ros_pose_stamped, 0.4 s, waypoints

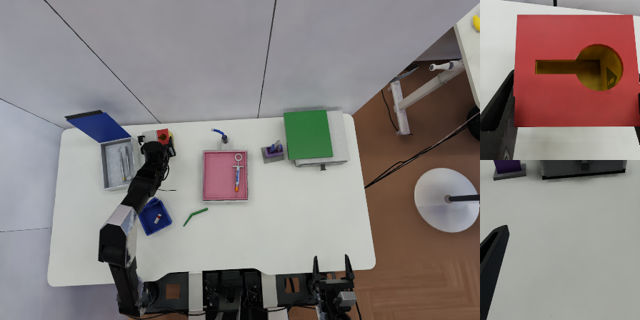R 120 -335 110, 100 -3 -3, -3 -100 -7, 97. L 566 235 54, 79 10 -61, 13 -99 1, 66. Camera 286 -58 960, 20 0 -98, -5 -100 -1
right_pose: {position: {x: 0.1201, y: -0.3349, z: 0.1102}, orientation: {x: -0.716, y: 0.036, z: -0.697, w: 0.014}}
right_gripper: {position: 0.0972}
left_pose: {position: {x: 0.5663, y: 0.2352, z: 0.0539}, orientation: {x: -0.895, y: -0.060, z: -0.442, w: 0.026}}
left_gripper: {position: 0.0659}

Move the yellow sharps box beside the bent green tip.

left_pose: {position: {x: 0.5657, y: 0.2353, z: 0.0691}, orientation: {x: -0.896, y: -0.060, z: -0.440, w: 0.026}}
left_gripper: {position: 0.0247}
